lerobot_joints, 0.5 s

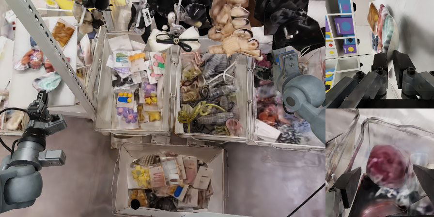R joints -17 39 -37 92 72 -34 28, 629 -242 168, 68 7 -73, 29 -94 19, 72. L joints 71 4 26 -118 -11 28 -55, 418 445 268, 96 13 -25, -25 -3 -97, 9. Camera 103 64 1082, 34 3 -94, 10 -100 0
{"right_j1.pos": -17.1, "right_j2.pos": 38.9, "right_j3.pos": -37.4, "right_j4.pos": 92.0, "right_j5.pos": 72.0, "right_j6.pos": -34.3, "right_j7.pos": 27.7, "right_grip.pos": 71, "left_j1.pos": 71.2, "left_j2.pos": 4.2, "left_j3.pos": 26.3, "left_j4.pos": -117.9, "left_j5.pos": -10.9, "left_j6.pos": 28.4, "left_j7.pos": -55.2, "left_grip.pos": 9}

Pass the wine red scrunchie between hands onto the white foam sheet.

{"right_j1.pos": -13.2, "right_j2.pos": 41.2, "right_j3.pos": -43.3, "right_j4.pos": 86.1, "right_j5.pos": 71.9, "right_j6.pos": -30.9, "right_j7.pos": 25.0, "right_grip.pos": 31, "left_j1.pos": 71.5, "left_j2.pos": 2.6, "left_j3.pos": 26.4, "left_j4.pos": -116.2, "left_j5.pos": -9.5, "left_j6.pos": 27.8, "left_j7.pos": -54.9, "left_grip.pos": 32}
